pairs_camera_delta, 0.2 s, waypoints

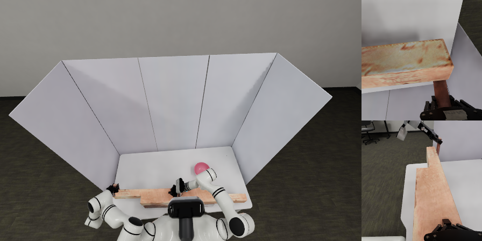R -85 569 1183, -72 47 50, -3 -75 66, 0. L -519 516 1189, -2 -21 98, -100 -5 -3, 30. Camera 1421, 1 -66 -75

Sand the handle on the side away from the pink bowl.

R: position x=+3 y=+2 z=+2 rotation rx=-0.1 ry=+0.6 rz=-0.3 | L: position x=-2 y=+0 z=+0 rotation rx=+0.5 ry=+0.0 rz=-1.4 grip=-30
